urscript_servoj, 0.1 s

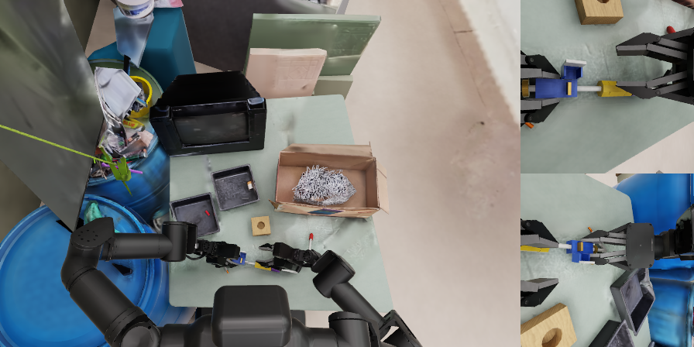R joints 8 -41 31 -125 -4 27 43, 274 -33 55, 13 80 -59, 99 -16 0, 40. L joints 98 128 54 -121 40 21 -16, 260 69 22, -9 -56 -82, -99 16 0, 24. Camera 76 -7 1314, 38 -1 -92, 2 -100 2
servoj([0.1398, -0.7179, 0.5340, -2.1735, -0.0633, 0.4719, 0.7439]) # right
rq_move(159) # right
servoj([1.7139, 2.2294, 0.9486, -2.1035, 0.6930, 0.3625, -0.2776]) # left
rq_move(198) # left

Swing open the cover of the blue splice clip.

servoj([0.2130, -0.8086, 0.4916, -2.2652, -0.0637, 0.5309, 0.7292]) # right
rq_move(160) # right
rq_move(255) # left
